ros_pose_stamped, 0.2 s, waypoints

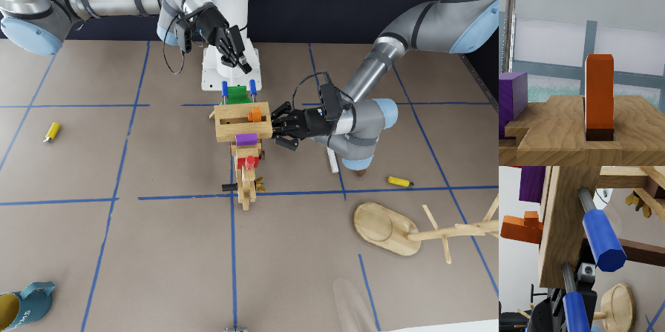R 341 44 305, 73 60 -31, -24 -20 -95, 0. L 504 75 256, 4 -99 -14, -99 -6 10, 15. Camera 807 5 703, -41 7 -91, 6 100 5
right_pose: {position: {x: 0.3405, y: 0.0439, z: 0.3051}, orientation: {x: -0.732, y: 0.346, z: -0.251, w: 0.531}}
right_gripper: {position: 0.0000}
left_pose: {position: {x: 0.5044, y: 0.0745, z: 0.2565}, orientation: {x: 0.571, y: -0.493, z: 0.451, w: 0.477}}
left_gripper: {position: 0.0147}

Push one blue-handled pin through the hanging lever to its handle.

right_pose: {position: {x: 0.3536, y: 0.0513, z: 0.3022}, orientation: {x: -0.730, y: 0.348, z: -0.252, w: 0.531}}
left_pose: {position: {x: 0.5045, y: 0.0745, z: 0.2564}, orientation: {x: 0.575, y: -0.497, z: 0.447, w: 0.472}}
left_gripper: {position: 0.0004}
